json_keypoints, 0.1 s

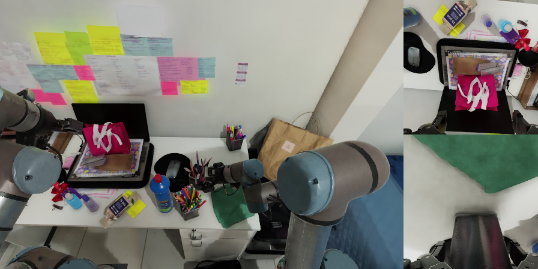R 410 2 55, 30 61 -73, -89 45 0, 87. L 377 453 434, 50 1 -87, -4 100 -1, 88. Camera -97 45 947, 66 -4 -75, -4 -100 2
{"right": {"points": [373.8, -71.0, 142.9, 457.9, -21.8, 54.9, 362.5, 25.9, 55.0]}, "left": {"points": [316.6, 451.6, 537.6, 374.7, 506.6, 433.2, 378.7, 399.1, 434.2]}}

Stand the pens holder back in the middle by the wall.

{"right": {"points": [374.9, -70.0, 142.2, 459.6, -20.9, 54.4, 363.4, 27.1, 54.4]}, "left": {"points": [316.6, 451.6, 537.6, 374.7, 506.6, 433.2, 378.6, 399.1, 434.2]}}
